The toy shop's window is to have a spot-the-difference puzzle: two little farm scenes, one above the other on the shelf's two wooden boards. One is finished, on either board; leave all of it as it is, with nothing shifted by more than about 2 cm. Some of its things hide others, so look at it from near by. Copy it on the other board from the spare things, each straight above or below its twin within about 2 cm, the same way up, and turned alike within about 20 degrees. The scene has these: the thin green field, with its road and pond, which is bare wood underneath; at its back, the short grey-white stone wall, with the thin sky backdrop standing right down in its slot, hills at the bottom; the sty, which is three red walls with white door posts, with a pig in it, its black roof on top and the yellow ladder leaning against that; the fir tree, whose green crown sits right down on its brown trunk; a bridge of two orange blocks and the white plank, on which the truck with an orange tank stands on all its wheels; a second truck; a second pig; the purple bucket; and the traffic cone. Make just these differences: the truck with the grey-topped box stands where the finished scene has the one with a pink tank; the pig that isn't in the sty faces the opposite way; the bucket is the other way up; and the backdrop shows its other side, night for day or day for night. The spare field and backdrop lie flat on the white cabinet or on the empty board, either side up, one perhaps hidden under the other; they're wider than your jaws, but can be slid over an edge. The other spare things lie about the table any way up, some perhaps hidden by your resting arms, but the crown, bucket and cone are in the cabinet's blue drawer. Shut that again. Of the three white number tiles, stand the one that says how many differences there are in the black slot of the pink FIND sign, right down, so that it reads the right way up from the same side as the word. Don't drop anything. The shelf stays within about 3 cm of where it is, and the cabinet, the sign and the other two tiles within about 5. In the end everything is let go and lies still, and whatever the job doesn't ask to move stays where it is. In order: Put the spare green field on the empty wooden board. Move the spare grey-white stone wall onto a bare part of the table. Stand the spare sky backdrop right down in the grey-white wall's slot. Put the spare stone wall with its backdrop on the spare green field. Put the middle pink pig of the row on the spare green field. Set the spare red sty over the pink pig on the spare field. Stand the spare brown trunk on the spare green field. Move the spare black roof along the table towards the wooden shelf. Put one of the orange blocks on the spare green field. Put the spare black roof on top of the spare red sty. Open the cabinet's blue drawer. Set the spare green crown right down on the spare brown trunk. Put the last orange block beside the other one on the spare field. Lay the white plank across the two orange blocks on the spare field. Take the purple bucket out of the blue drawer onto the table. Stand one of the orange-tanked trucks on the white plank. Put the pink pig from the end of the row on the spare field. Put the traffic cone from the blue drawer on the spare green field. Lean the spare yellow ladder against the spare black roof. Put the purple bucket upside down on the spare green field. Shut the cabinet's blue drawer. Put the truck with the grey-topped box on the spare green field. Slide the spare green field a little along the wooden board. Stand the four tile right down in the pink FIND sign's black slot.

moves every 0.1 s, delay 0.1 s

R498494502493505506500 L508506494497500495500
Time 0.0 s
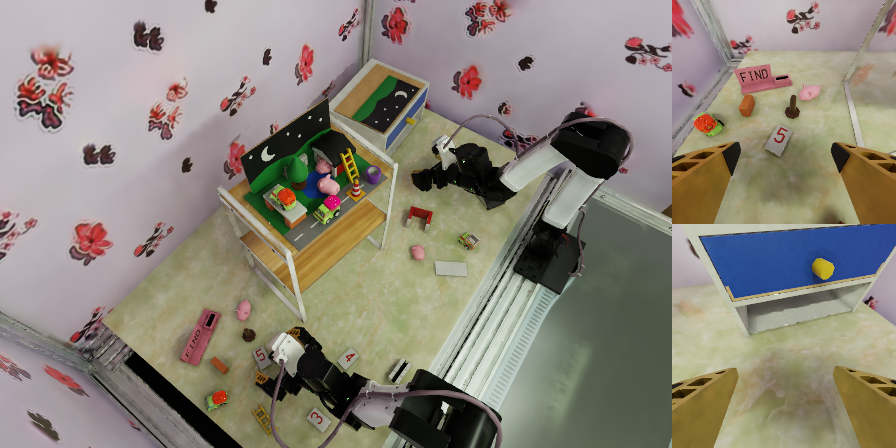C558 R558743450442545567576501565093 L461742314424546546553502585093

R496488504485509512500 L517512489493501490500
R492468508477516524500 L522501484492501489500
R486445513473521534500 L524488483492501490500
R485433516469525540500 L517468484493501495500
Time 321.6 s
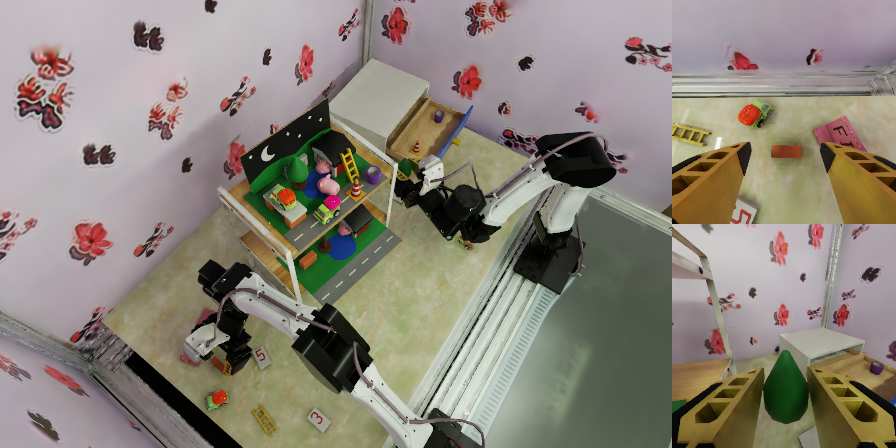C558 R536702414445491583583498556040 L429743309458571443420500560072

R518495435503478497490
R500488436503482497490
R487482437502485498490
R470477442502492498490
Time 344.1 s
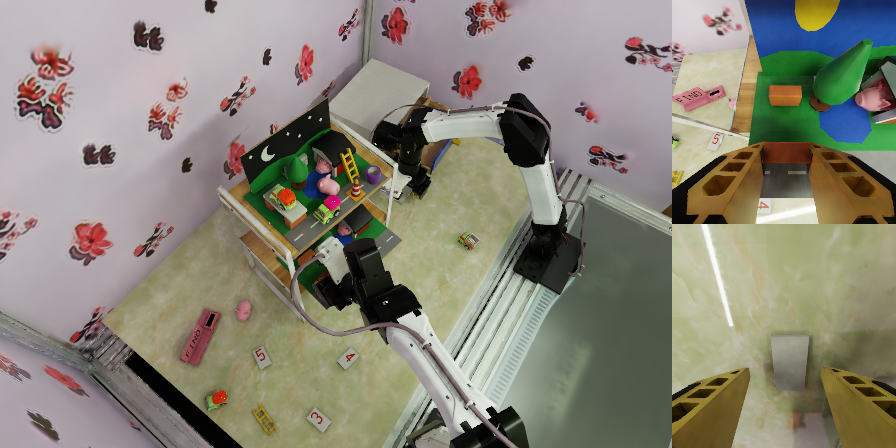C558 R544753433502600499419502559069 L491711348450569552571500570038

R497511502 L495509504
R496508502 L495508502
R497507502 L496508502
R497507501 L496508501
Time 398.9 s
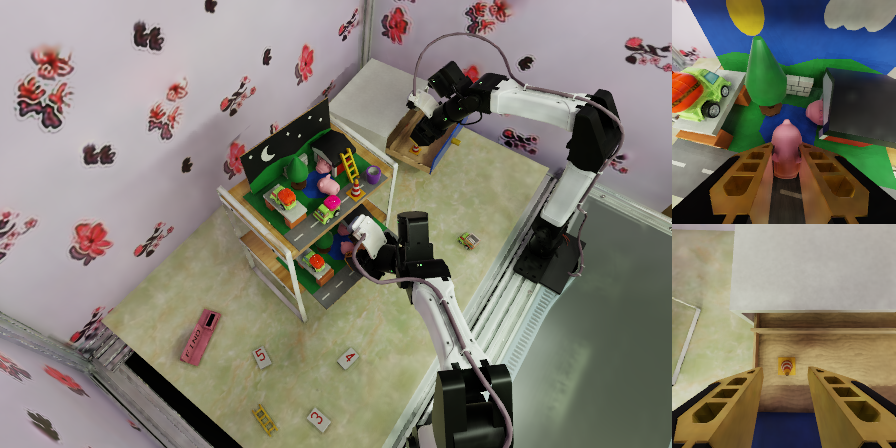C558 R550721457455585528553500585042 L504714364433558546556500583021

L500500503
hold
hold
hold
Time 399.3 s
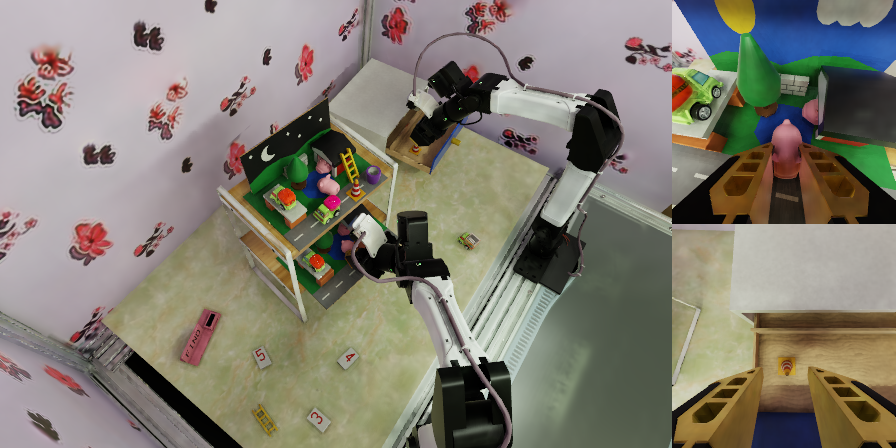C558 R550721457455585528553500585042 L504714365433558547558500582021

hold
hold
hold
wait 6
L500500499499499500526
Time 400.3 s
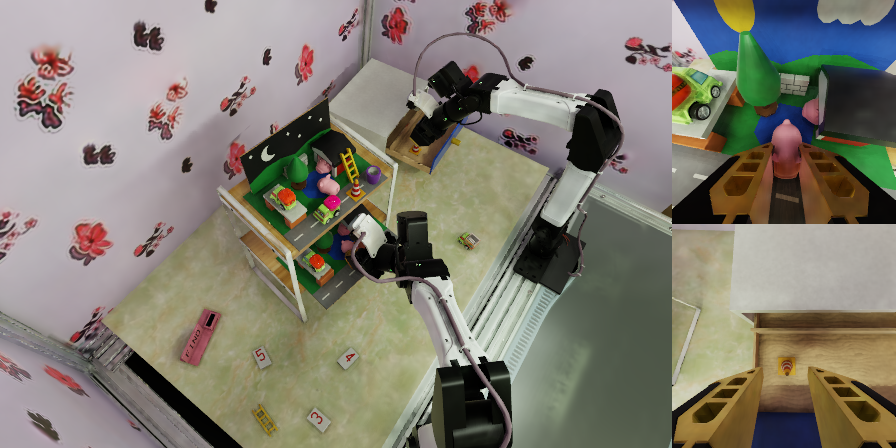C558 R550721457455585528553500585042 L504714365433558547558500582021

L500500499499499500526
L500499499500499500516
hold
L500498499
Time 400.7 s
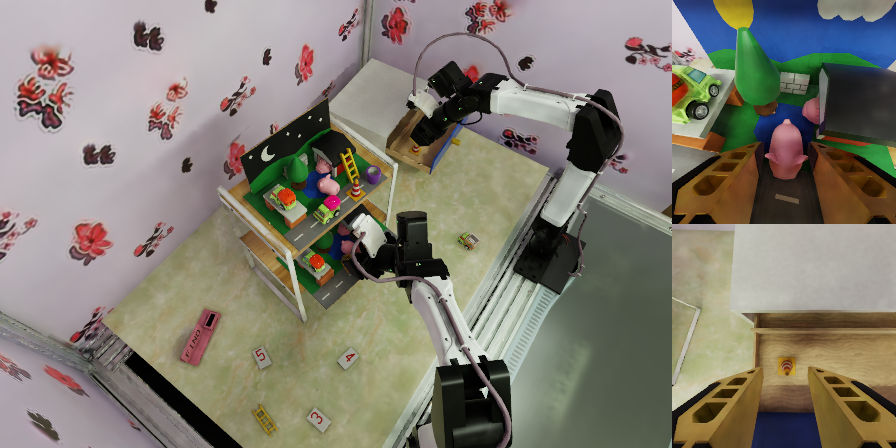C558 R550721457455585528553500585042 L504715365433558547558500582046

L500498499
L500498499
L500498499
L503486496
L507474492501498501500
L511468489
L514462486503498501500
L518462484
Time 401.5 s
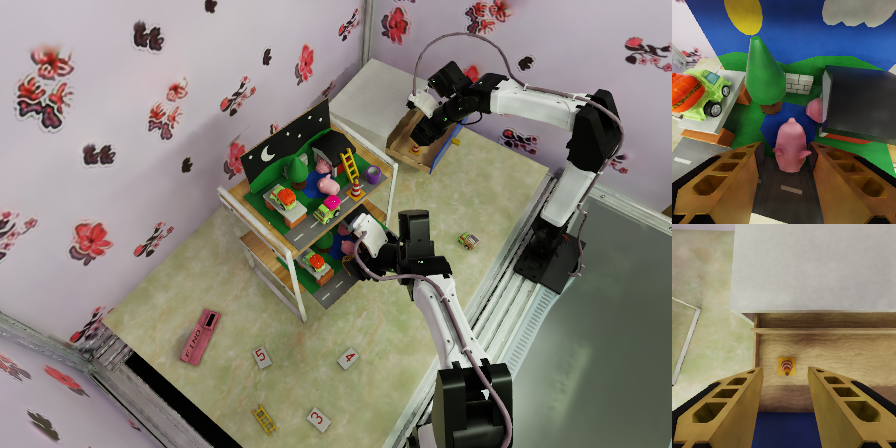C558 R550721457455585528553500585042 L505712363432559544556502583046

L518463483
L515458484500500501500
L513453485498501501500
L505447485493503502500
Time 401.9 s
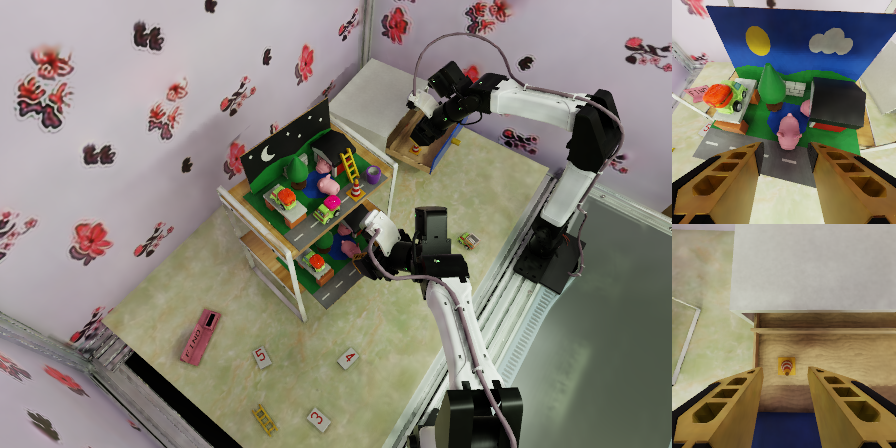C558 R550721457455585528553500585042 L509702360432559545556501583046

L500448482487505502500
L490453466481507502500
L482462453474510502500
L475500438464512498500
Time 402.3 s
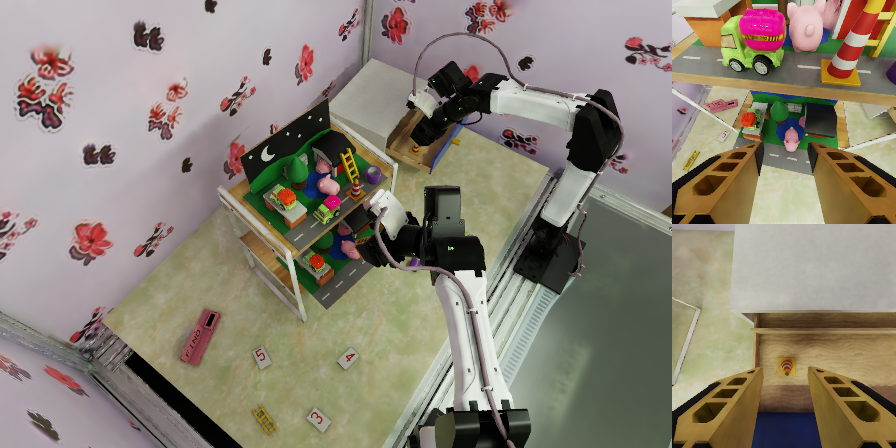C558 R550721457455585528553500585042 L508683356432559544558506581046

L475525431458513495500
L480541430458515490500
L485547432460516487500
L489548435464516483505
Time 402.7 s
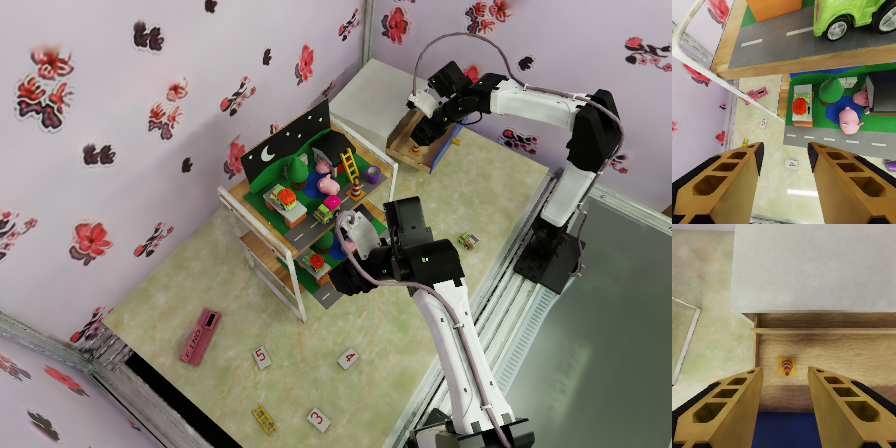C558 R550721457455585528553500585042 L496688337436573523562531572046

L491545438469515481505
L490544443475514477500
L489545448479513474500
L480539455488511475500
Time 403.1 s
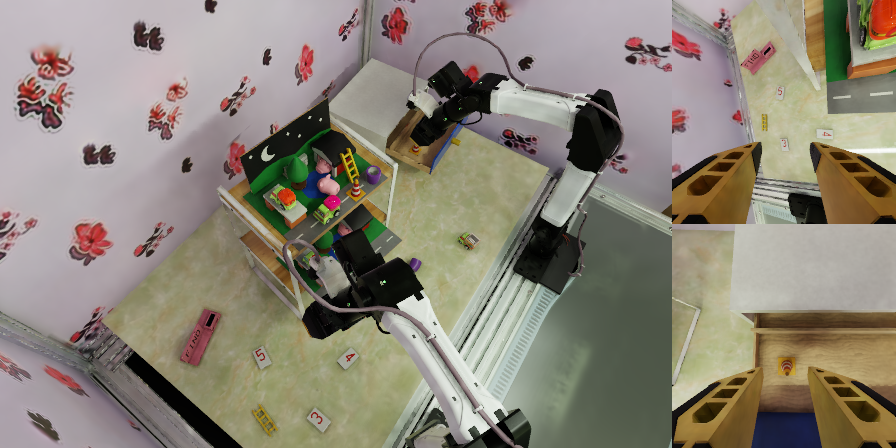C558 R550721457455585528553500585042 L488701317451587500571540558050

L471535462496510478500
L458526465503507482500
L448518469509505488500
L444521470511504491500
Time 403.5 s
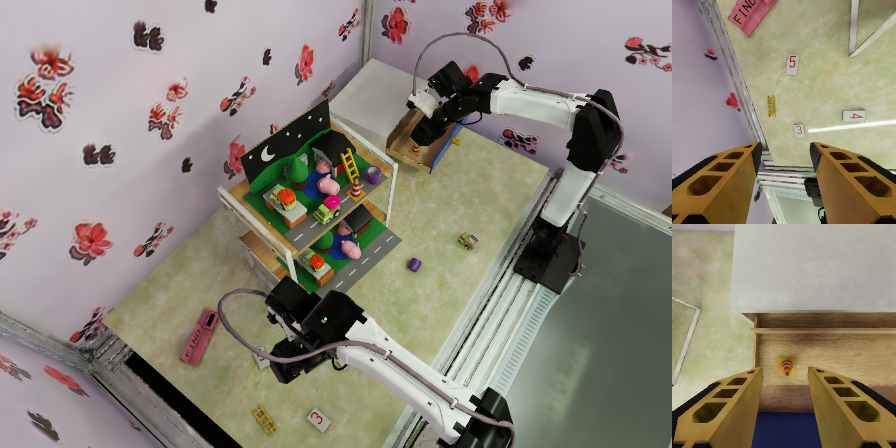C558 R550721457455585528553500585042 L475711299470595492575529559050

L442523472513503494500
L457542475510502491500
L471559478508502487500
L489565489506503485500
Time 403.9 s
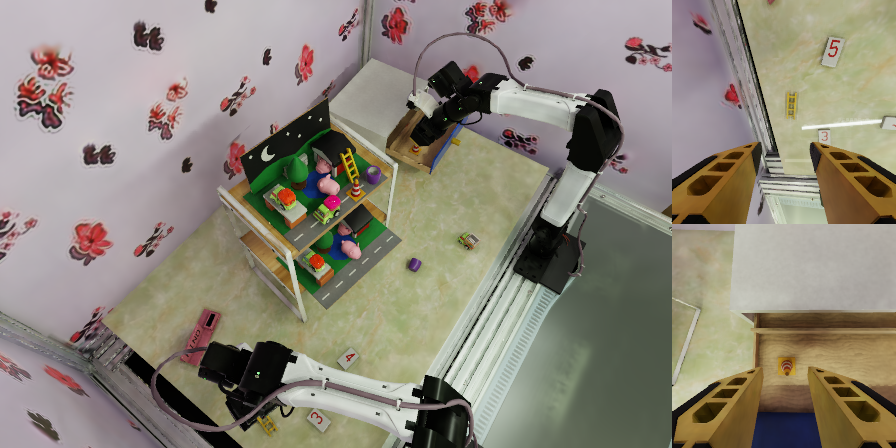C558 R550721457455585528553500585042 L459722284481598495573518567050

L502568495505503483500
L507549502504504487500
L506530506505503491500
L504517507505503495500
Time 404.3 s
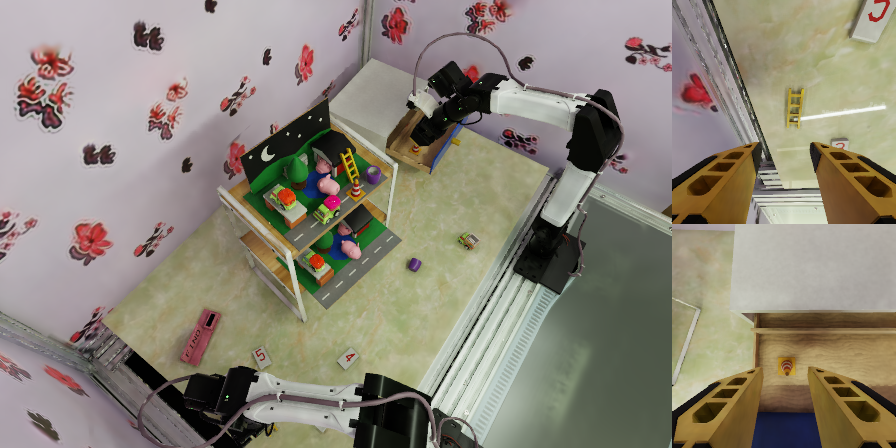C558 R550721457455585528553500585042 L458740279496600494574507567050

L505515507505503496500
L506514506505503496500
L507512506505503495500
L507509506505502496500
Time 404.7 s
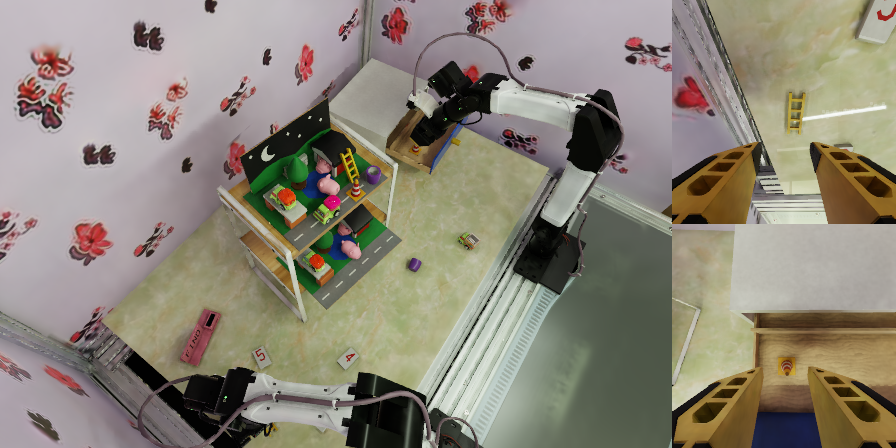C558 R550721457455585528553500585042 L457743280496600495574506567050

L507508506505502496500
L507507505505502496500
L508507505505502496500
L507506504504502496500
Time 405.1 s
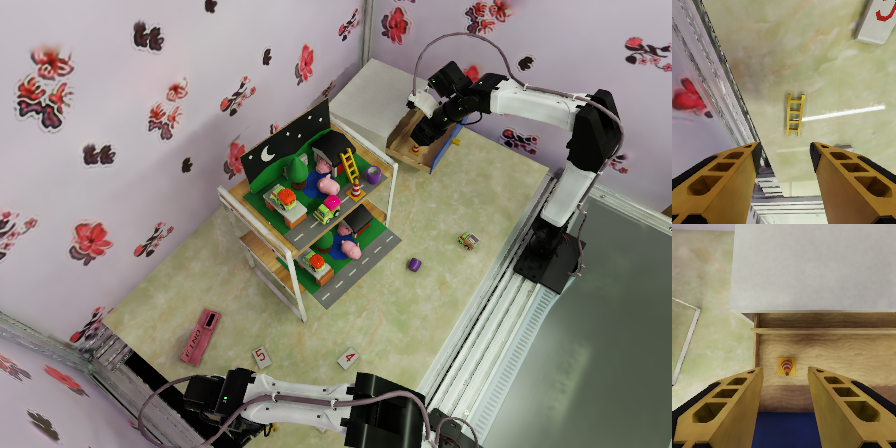C558 R550721457455585528553500585042 L457744280497600496574505567050

L505504504502502497500
L502502503
L502501501
hold
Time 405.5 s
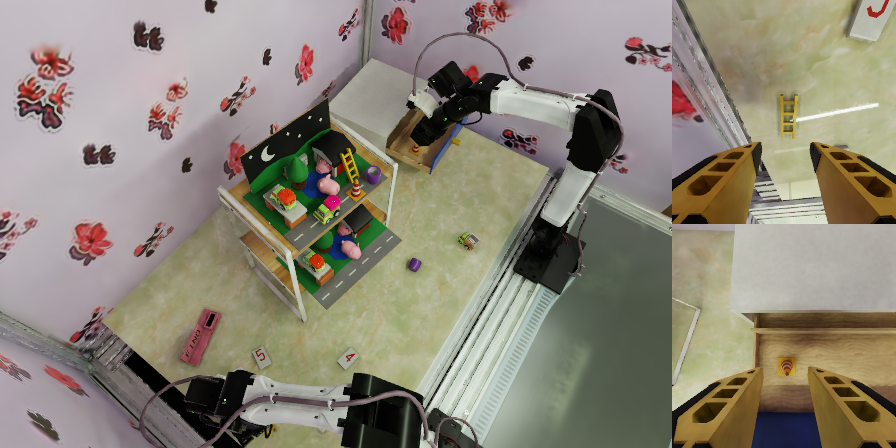C558 R550721457455585528553500585042 L458745281500600499575501566050

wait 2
R497502503502500502500 L498504501500500501500
R494504506503500503500 L495509502501500502500
R494513506504500504500 L494518503
R495524506504501504500 L493526504501500503500
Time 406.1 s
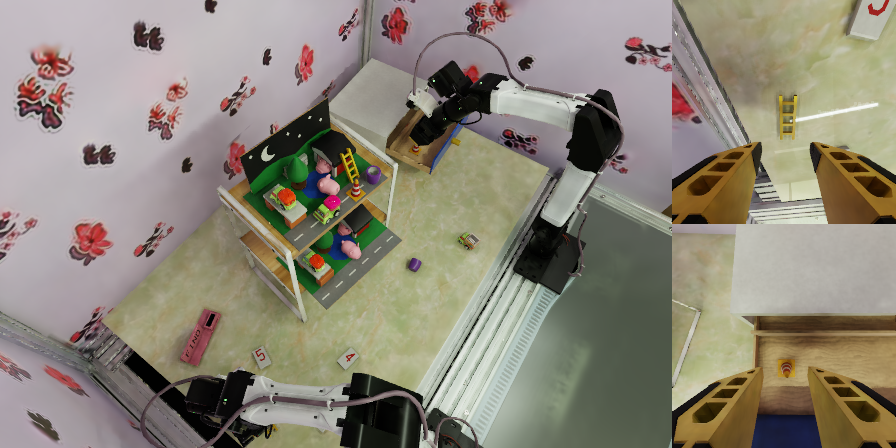C558 R550721458454584529553500585042 L459746281500600499575500566050

R498532502502501503500 L496528503
R499531502501501502500 L497526502501500502500
R498523502 L496518502
R499518501500501501500 L495512503500500502500
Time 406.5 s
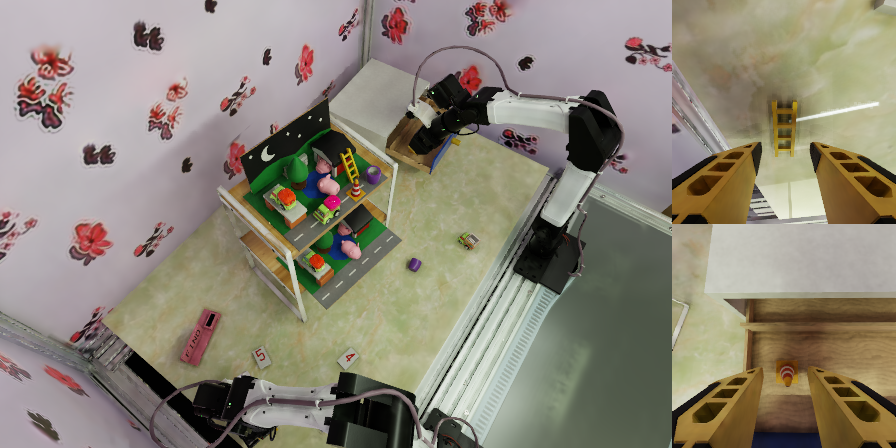C558 R550729457454584529553500585042 L460755281502600499575499566050

R499514502 L495506503
R499512501 L495503502
R499511501 L496501501
R500512501 L496501501
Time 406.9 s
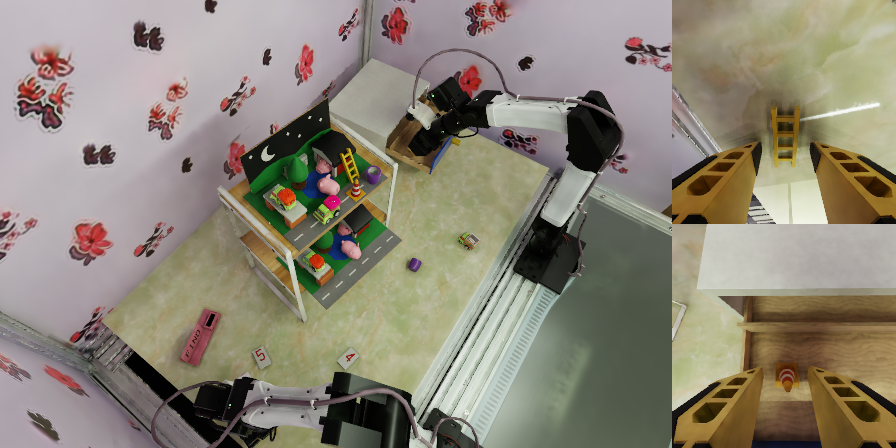C558 R550730457453583530553500585042 L460757281501600500575499566050

R501512500 L497501501
R501512500 L497501501
R501511500 L498501501
R500506500 L499501500
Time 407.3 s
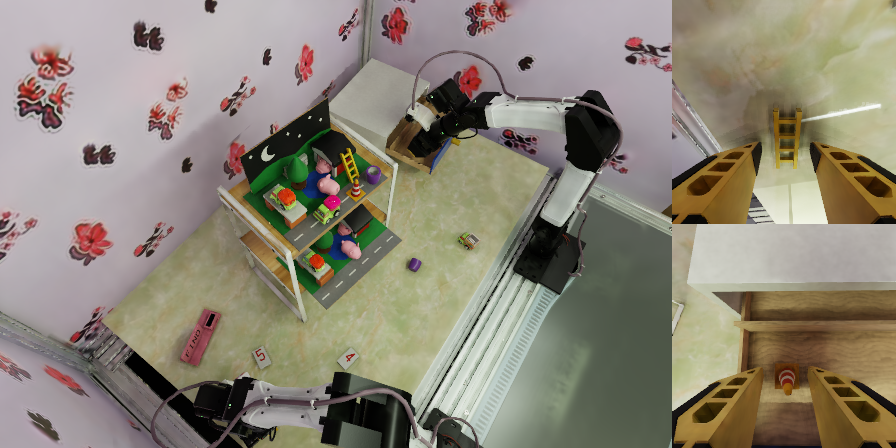C558 R550732457453583530553500585042 L459757281500600500575500566050

hold
hold
hold
hold
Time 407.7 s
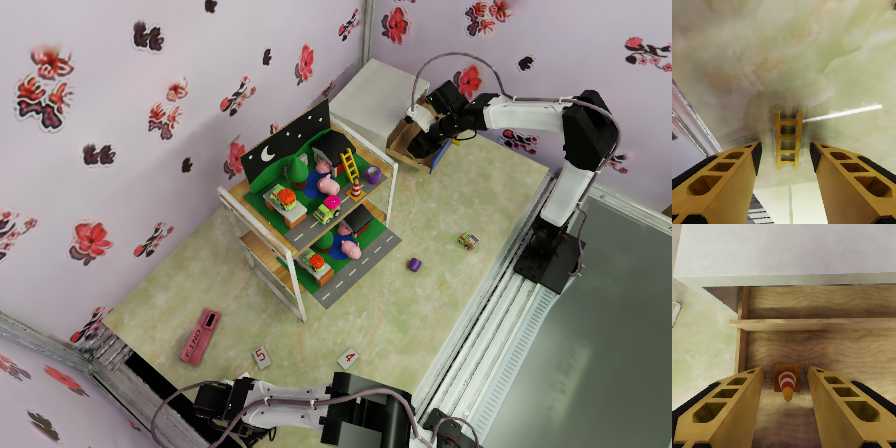C558 R550733457453583530554500584042 L459757281500600500575500566050

hold
R501500500500499500466 L500500500500499500463
R501500500500499500466 L500500500500499500463
R501500500500500500482 L500499500500500500480
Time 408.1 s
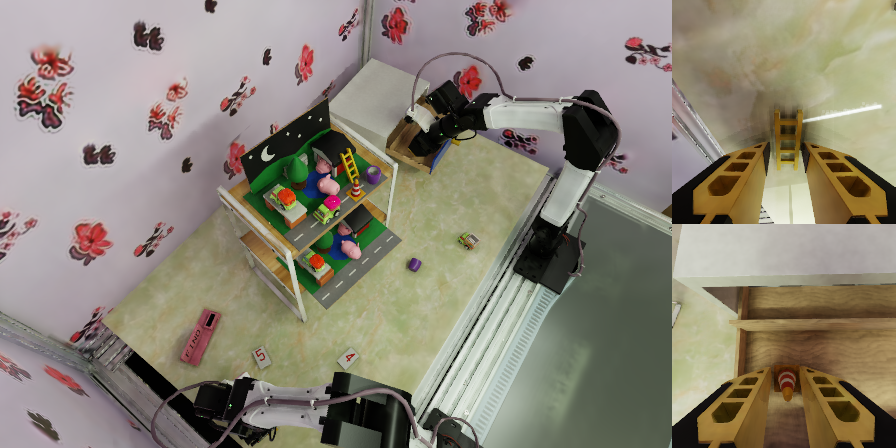C558 R550733458453583530554500584021 L459758281500600500575500566027

R500500500501500500494 L500500500500500500493
R500500499501499500494 L500500500500500500493
R500500499500499500494 L500500500500500500493
R501487496 L501485499
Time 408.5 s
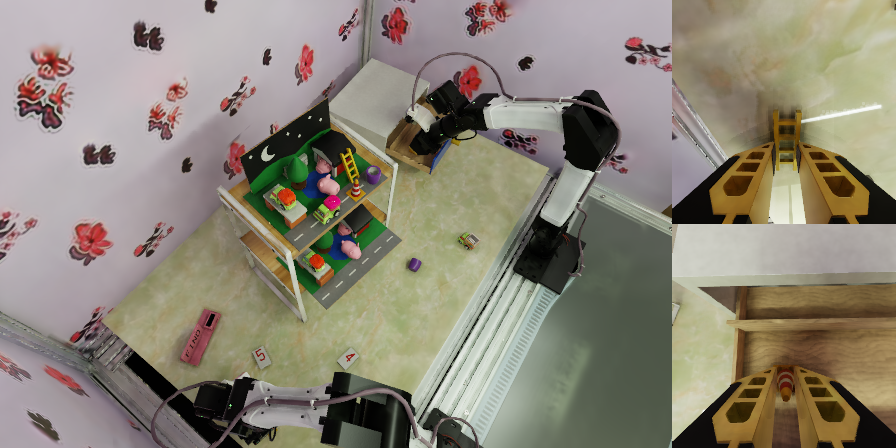C558 R550734458453583530554500584015 L459758281500600500575500566021

R502475493499499498490 L503471499500500499490
R504465492 L505457500
R505455491499499498490 L504443503
R504448487500500499490 L506428507501499505490
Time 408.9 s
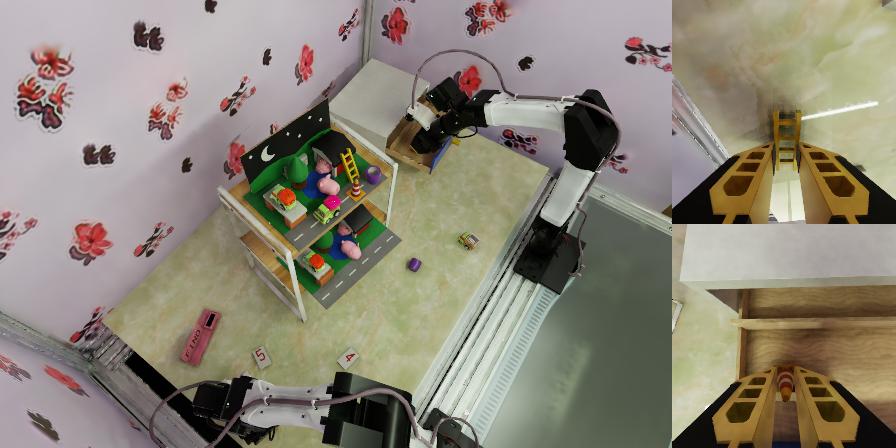C558 R551731457455585528554501584015 L460754281502600499575499566021

R503444483500501499490 L510419511502498507490
R500448468500503500490 L520417520504497508490
R497454453500503500490 L528419527505496508490
R502469436498503497490 L545435534506496505490
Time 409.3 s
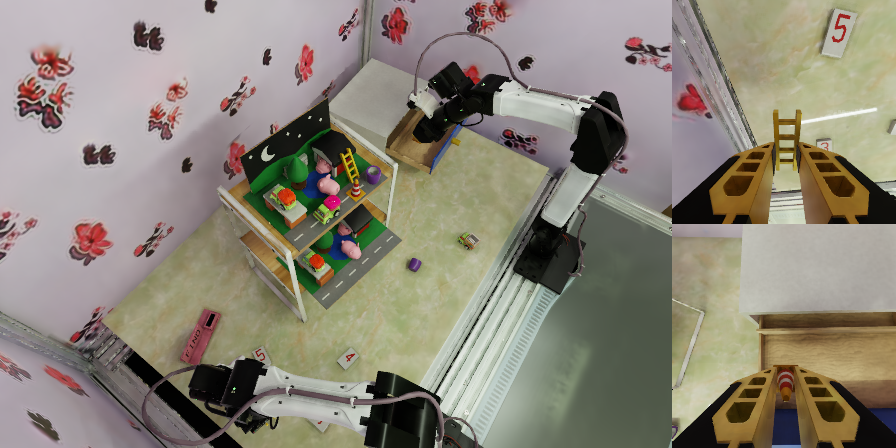C558 R549718453455584529554500584015 L461734286494600502575504566021

R508480428497503495490 L557448537506496503490
R515481428498504496490 L554456541507495507490
R520481430499505496490 L548460543508495512490
R525479436500505498490 L544464544508494517490
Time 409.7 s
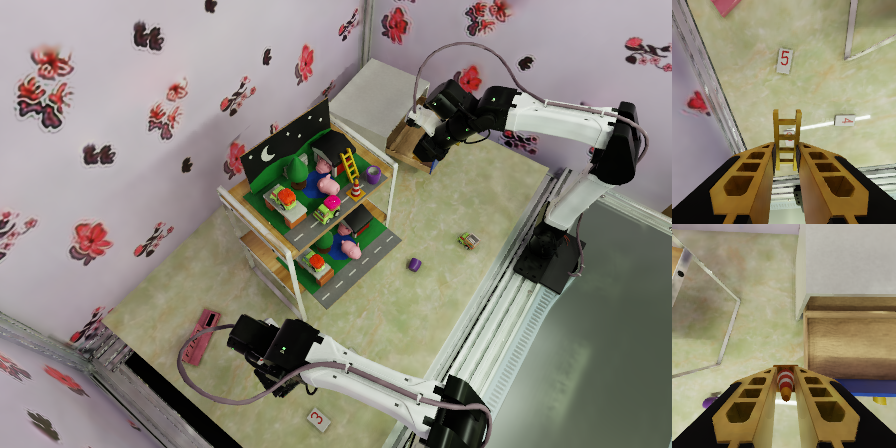C558 R548711430455585527551500586015 L474718300485599508575506566021

R526478441501504500490 L541465543507494521490
R523483455501502501490 L536464543510493526490
R518487467501501501490 L529460545514492530490
R509493486 L525454546520491533490
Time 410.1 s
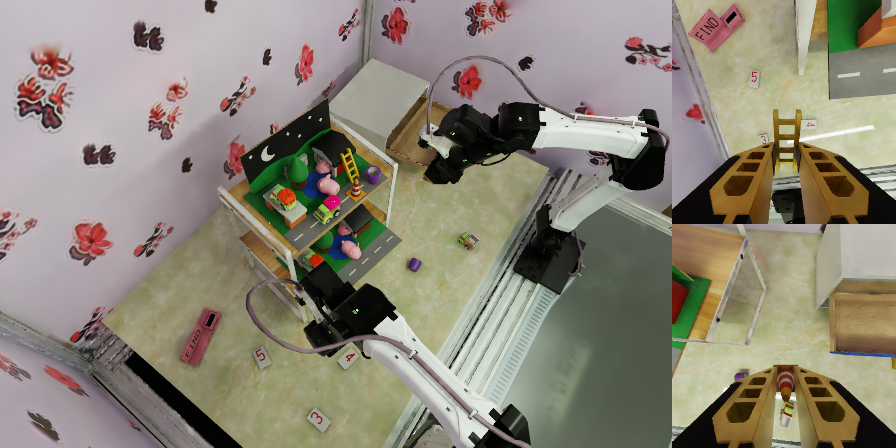C558 R551705411452584526549501587015 L492711317470594514577515562021

R503498497501503500490 L524449548526490534490
R503498501501503500490 L527443549533489532490
R503498500 L529437549540489530490
R503498500 L534439551545489525490
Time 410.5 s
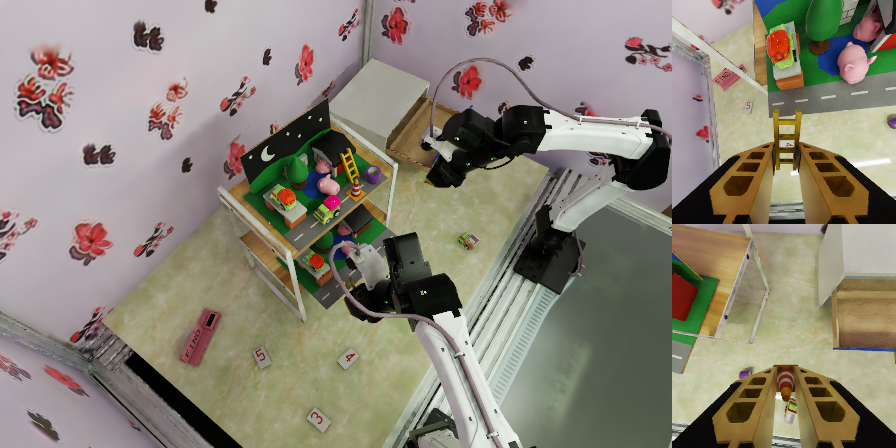C558 R551704409452584526550501587015 L507701334447579531574525563021

R503498500 L539443551548490520490
R503498500 L540451550548492512490
R503498500 L539458550546494506490
R502498499 L520480551536497501490
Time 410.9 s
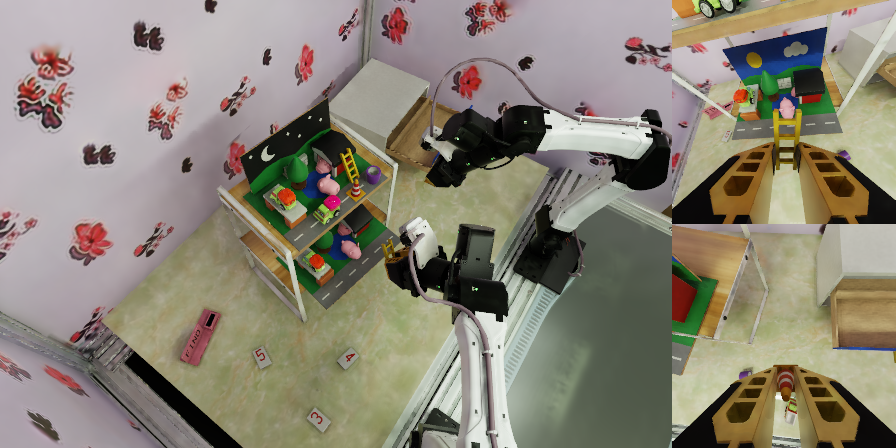C558 R551704409452583527551501586015 L525692350437553557572514568021

R502498499 L505497553527499499490
R502499499 L481511546517499499490
R503499500 L466518542511500501490
R502499500 L463510527508499501490
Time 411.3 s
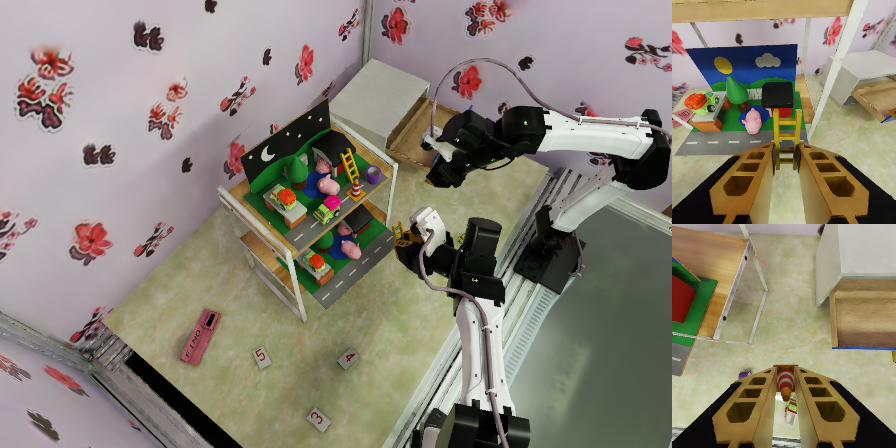C558 R551704409452583528551500586015 L527699364436543564572503570021

R502499500 L469501517506498501490
R501498500 L484491512507500501490
R500498500 L492491510507501501490
R500498500 L496491508506501501490
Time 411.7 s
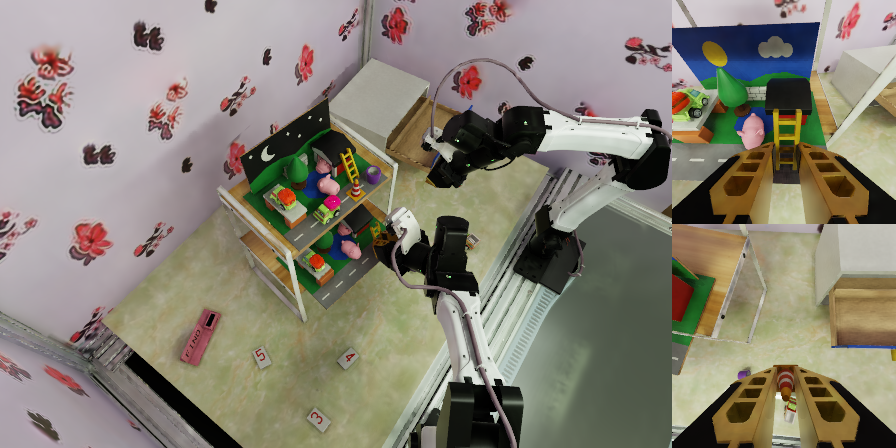C558 R552704409453584528551500586015 L519706368435544562570503572021

R500498500 L495490506505501501490
R500498500 L495487505505500502490
R500498500 L495486505505500502490
R500498500 L494486504505500502490
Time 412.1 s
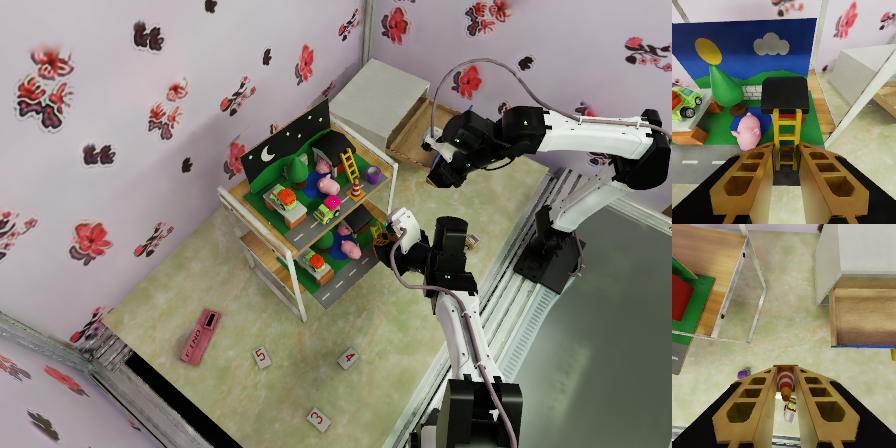C558 R552704409453584528551500586015 L519707368436544563571503571021

R500498500 L494487504505500501490
R500498500 L495488503505500501490
L497490502504500501490
L499492501503500500490
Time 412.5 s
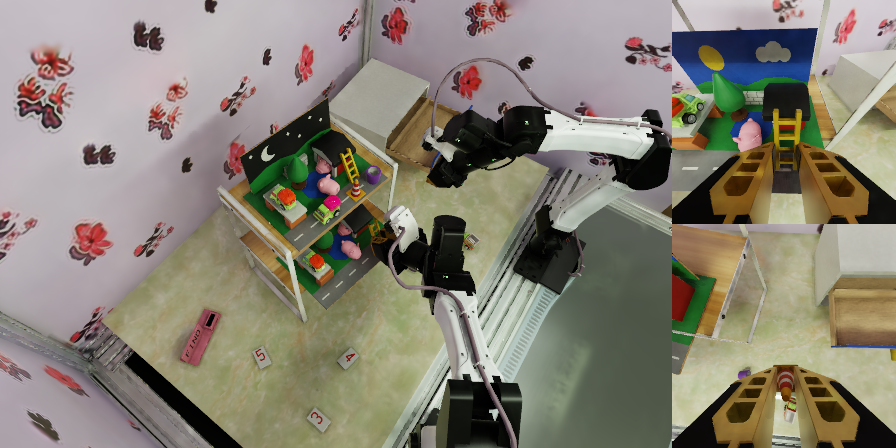C558 R552704409453583528551500586015 L518705369435541564570502571021

L500495500
L500496499
L500496499
L500496499
L500496499
L500497499
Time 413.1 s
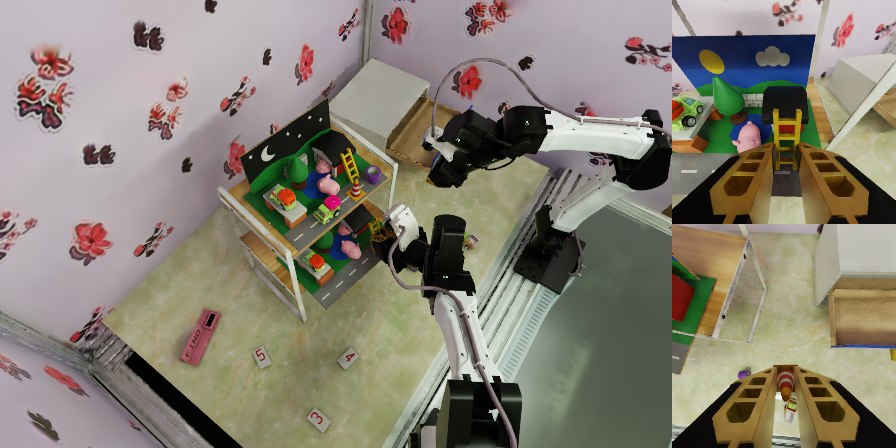C558 R552704409453583528551500586015 L517704370435540564571501571021

L500498500
L500499500
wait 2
L499500503501500500490
L498501506502501500490
L496505508
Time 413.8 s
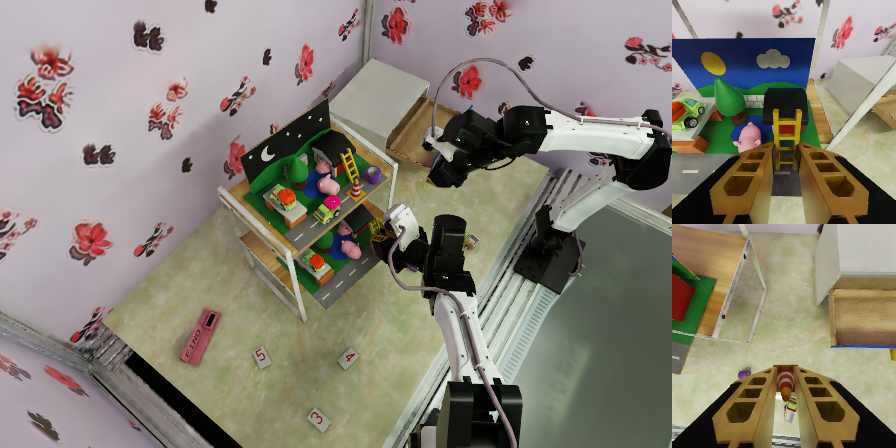C558 R552704409453583528551500586015 L517704370435540565571500571021

L494510510503501500490
L494516510
L494523509498501501490
L496525508496502501490
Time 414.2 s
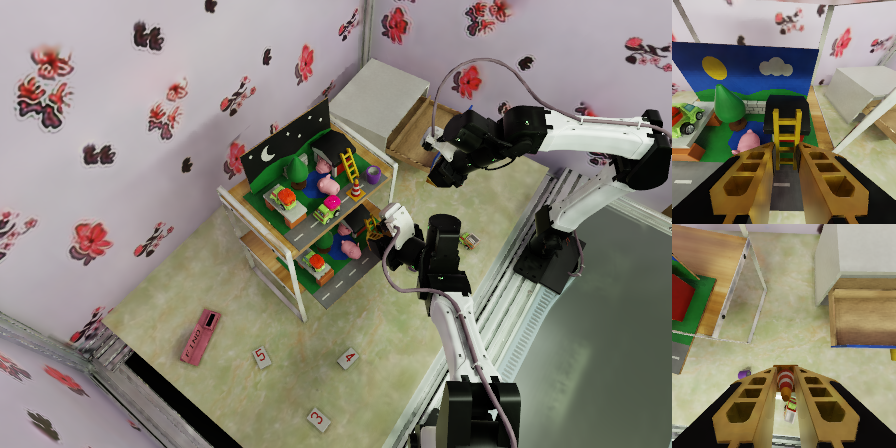C558 R552704409453583528551500586015 L515703371435537566570496571021

L497522507496502501490
L498519505496502501490
L499517505496501501490
L500517504496501501490
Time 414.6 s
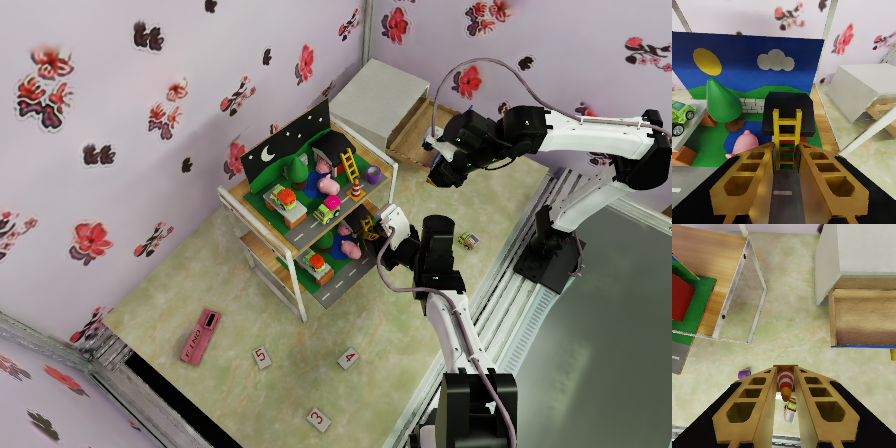C558 R552704409453583528551500586015 L514705372435537566570496571021

L500517503496501502490
L500515503496501502490
L500515503496501501490
L500516503496501501490
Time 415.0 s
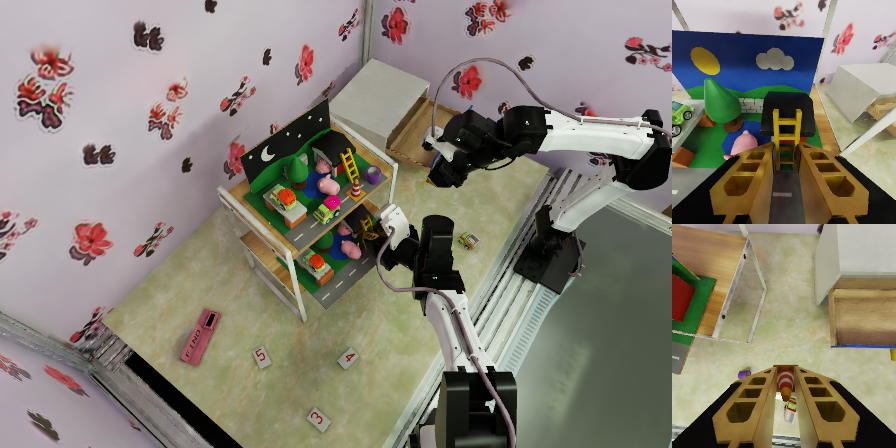C558 R552704409453583528551500586015 L514706373435537567571496571021

L500514502496501501490
L500509500
L500502500
hold
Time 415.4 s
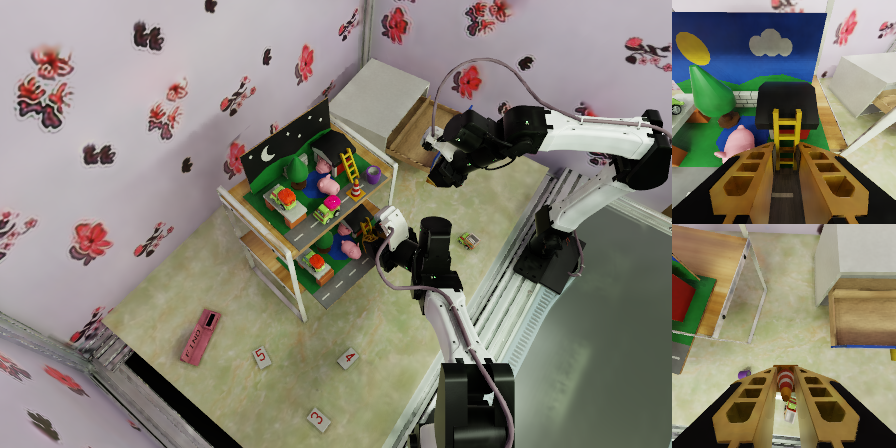C558 R552704409453583528551500586015 L514710373436539566571499570021

hold
hold
L500500500500499500516
L500500500500500500516
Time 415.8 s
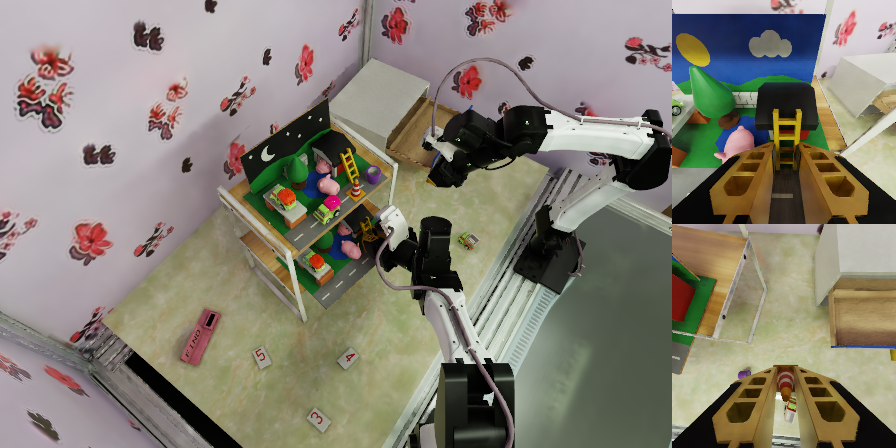C558 R552704409453583528551500586015 L514710373436539566571500570022

L500500500500500500512
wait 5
L504489496501499500500
L508478492501498499500
L513474486
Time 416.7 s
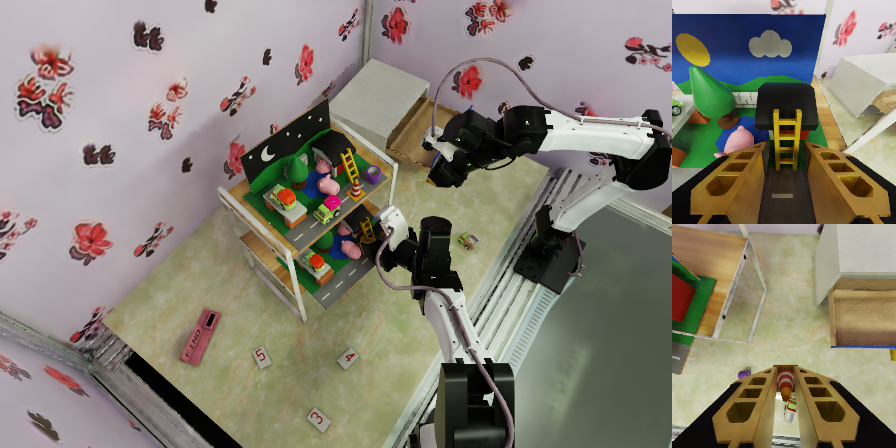C558 R552704409452583528551500586015 L514710373436539566571500570035

L516468480502497500500
R501486495501503503490 L518466477501499499500
R502471491501506506490 L516470475498501499500
R502462478500509507490 L496478467489501499500
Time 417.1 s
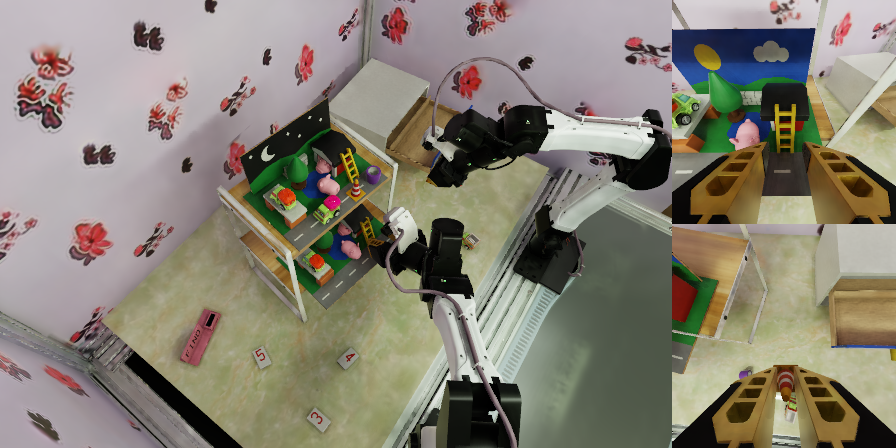C558 R551702408451583528551501586015 L518705369437541566572500569035

R505461470500513507490 L479485458481502499500
R501468458497515504490 L464488447477502496500
R495476454495516500490 L455490437474502494500
R479495452496517495490 L460493430475504491508
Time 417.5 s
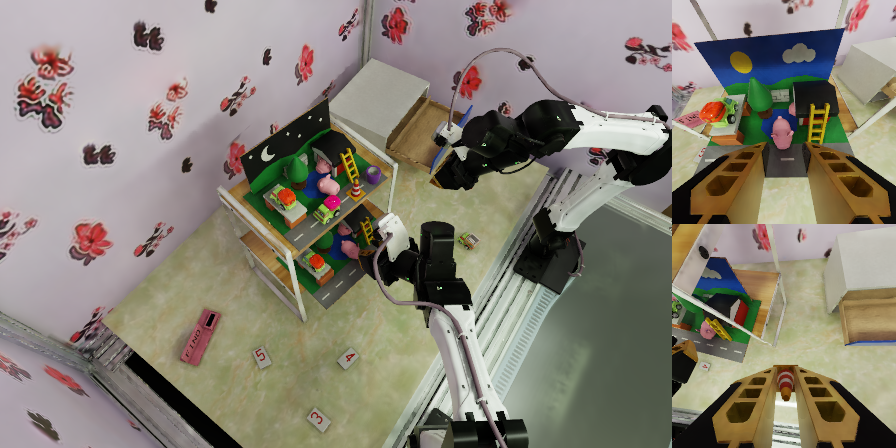C558 R549685393442577526553512584015 L509701357436551558571508570035

R469513451497517491490 L468495428476507489508
R465531454500516488490 L478497425480509486509
R464539457503514489490 L486497424483510484505
R467544466505513490490 L498495424488510482507
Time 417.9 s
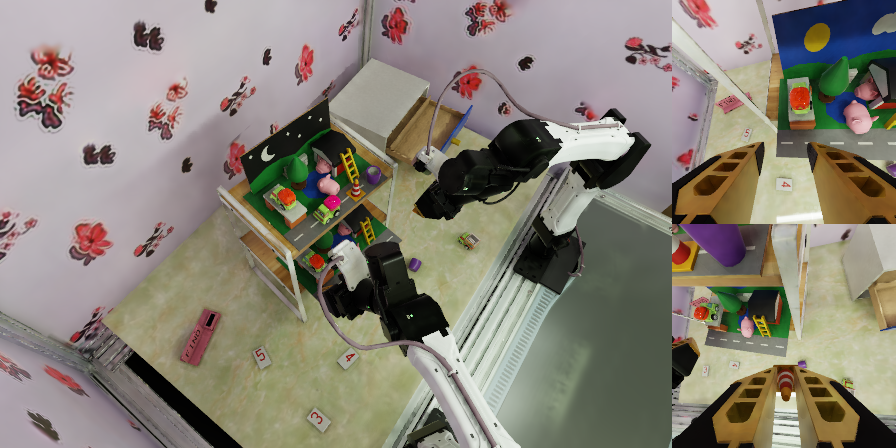C558 R537685373448582525561515578015 L492699334441567545569515570046

R469545472506511492490 L508493426492511481505
R475545483508509492490 L521491431496510482500
R480544490509508491490 L529490436500509483500
R484540494509507492490 L529491454502506487500
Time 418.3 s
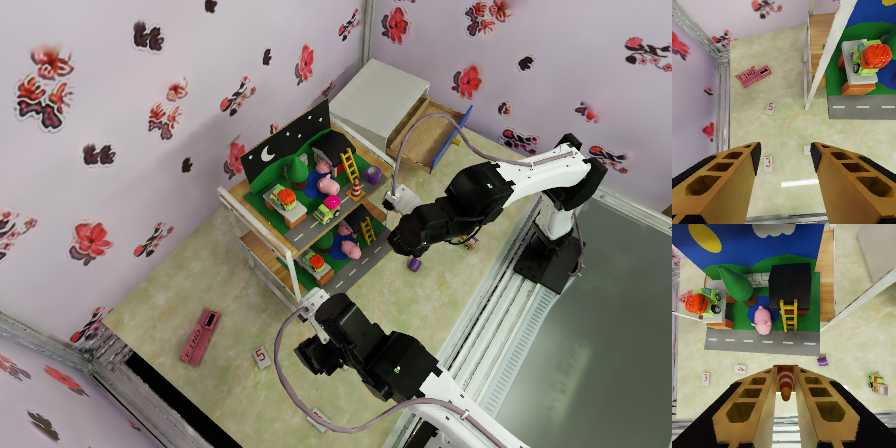C558 R526697361455585529567511574015 L487697309450578538569509572052

R486537495509506494490 L522492468503503491500
R492526497508504496490 L516499489502504494500
R496516499507503498490 L511504501502505495500
R498516505506503497490 L509502504502505496500
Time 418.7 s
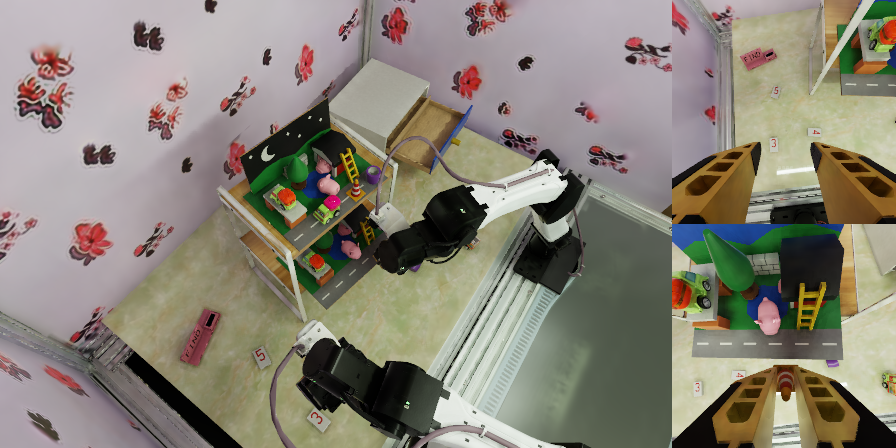C558 R521705357459585532570507571015 L489697298456581538568503573052

R500522510507503495490 L509502503502504497500
R501523510507502494490 L509502502501503497500
R502523510507502494490 L509501502501502497500
R502521508507502494490 L509501501501502497500
